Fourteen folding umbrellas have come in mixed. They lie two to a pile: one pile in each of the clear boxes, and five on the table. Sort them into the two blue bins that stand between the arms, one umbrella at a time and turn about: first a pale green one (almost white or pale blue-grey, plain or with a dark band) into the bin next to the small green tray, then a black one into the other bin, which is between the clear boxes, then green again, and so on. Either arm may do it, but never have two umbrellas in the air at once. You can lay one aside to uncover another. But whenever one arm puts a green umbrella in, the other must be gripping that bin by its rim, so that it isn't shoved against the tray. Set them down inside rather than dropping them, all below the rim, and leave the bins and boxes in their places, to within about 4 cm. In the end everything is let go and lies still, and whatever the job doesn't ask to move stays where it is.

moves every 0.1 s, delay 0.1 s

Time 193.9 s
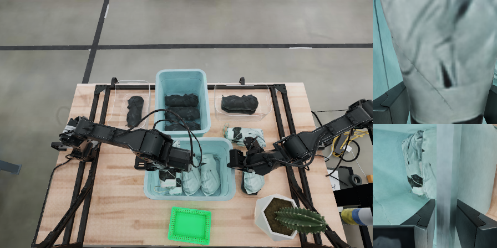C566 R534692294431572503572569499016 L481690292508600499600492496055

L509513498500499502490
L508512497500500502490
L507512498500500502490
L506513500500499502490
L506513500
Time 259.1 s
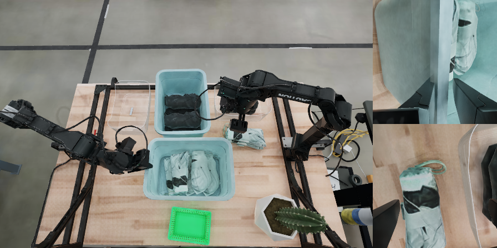C566 R549695342497600503523497597080 L462691294570572498572430500016

R516509493498503498500
R512507493498502499500
R513508493498502498500
R513507493
R510505494499502499500
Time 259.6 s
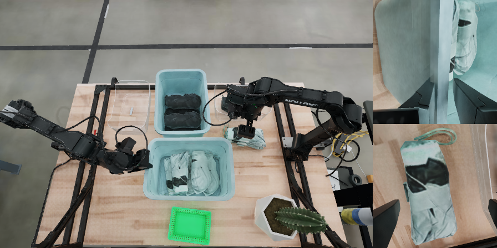C566 R557699338500600501527499596080 L462691294570572498572430500016

R509504495
R507504496499501499500
R506504497
R504503498499501499500
R504502498
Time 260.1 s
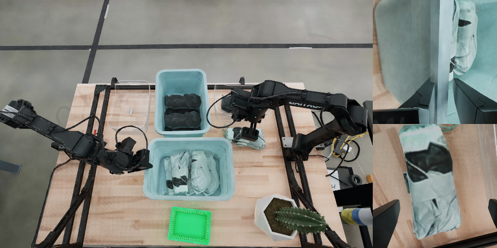C566 R560701336502600499528500596080 L462691294570572498572430500016

R505502498
R505502498
R504502498
hold
hold
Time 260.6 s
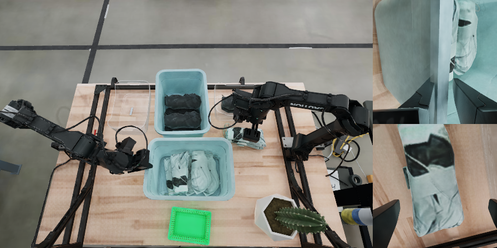C566 R561702336502600499529500596080 L462691294570572498572430500016

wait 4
R497514496499496499500
R495529493499492499500
R496526494499493499500
R498526497500496500500
R500531500
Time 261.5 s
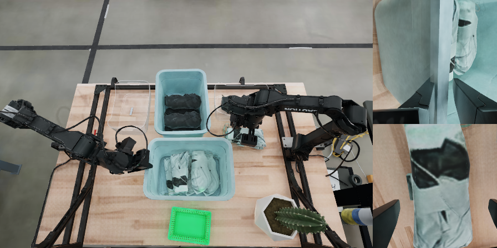C566 R561712333503600498521501598080 L462691294570572498572430500016

R500529499
R500520500
R500509500500500499460
R502504500500500499460
R499500500500500500460
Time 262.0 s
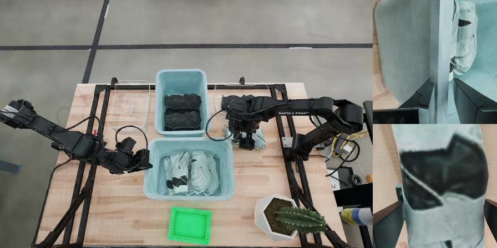C566 R560720333503600498521501598059 L462691294570572498572430500016

R501500500500500500460
R500496500500500500460
R501491499500500499460
R500479500500500500460
R499469500
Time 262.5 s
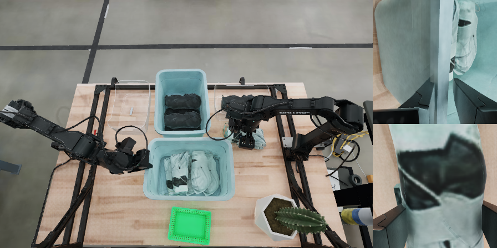C566 R560717333503600498521501598055 L462691294570572498572430500016

R494459497499504502490
R489453494499509503490
R483453489498514504490
R480457487497516505490
R479464487497516505490
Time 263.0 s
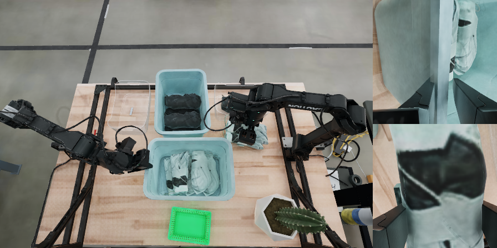C566 R554695330497600496538504593055 L462691294570572498572430500016

R480470487497515505490
R482477488498513504490
R485482489499510503490
R492491495499506501490
R497497498
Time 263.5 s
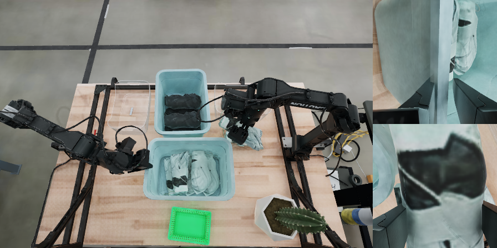C566 R546685325491599495555509583055 L462691294570572498572430500016

hold
hold
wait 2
R494494496500503502490
R488489492500507503490
R479486484498511504490
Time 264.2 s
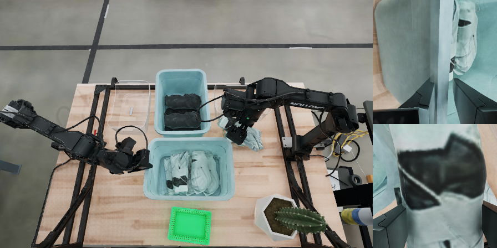C566 R543683324488599495559511580055 L462691294570572498572430500016

R473487481497514504490
R481491487498510503490
R481496486498510502490
R476497482498513502490
R474496480497514502490
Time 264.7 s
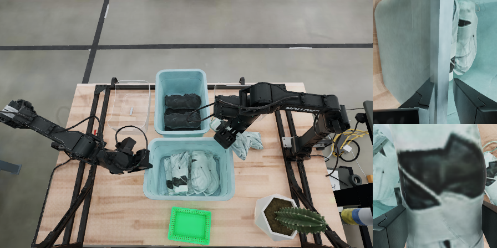C566 R532679316483598495573516566055 L462691294570572498572430500016

R474498481497514502490
R472499480497513503490
R474501480498513502490
R473502481498513502490
R470504481497514503490
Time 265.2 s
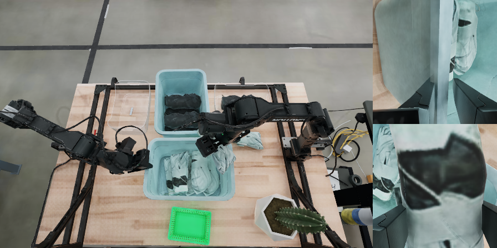C566 R518679307478597497585521547055 L462691294570572498572430500016

R473506482497513502490
R473509483497513502490
R471512484498514502490
R473512485498513502490
R474517490498513501490
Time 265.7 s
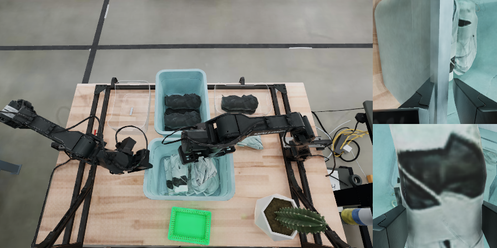C566 R504685298474596499594526524055 L462691294570572498572430500016

R473521492497512501490
R474525495498512501490
R477525497498511501490
R480524500499508500490
R484521500499506500490
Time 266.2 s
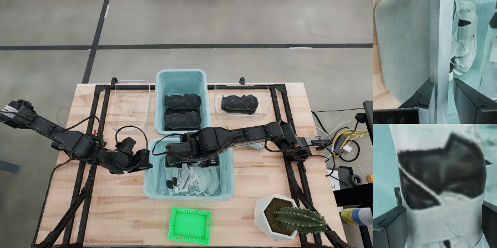C566 R492697297473596501596527506055 L462691294570572498572430500016

R489514500499504500490
R492512500
R493511500500502500490
R494511500
R496509500
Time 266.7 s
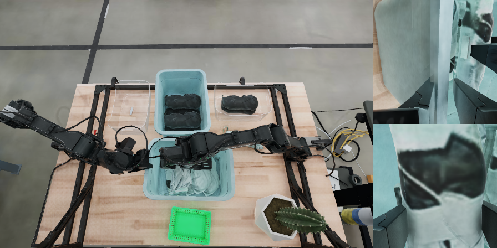C566 R488704297473596502596527501055 L462691294570572498572430500016

R497507500500501500490
R498505500
R499503500
R500504501
R501506500
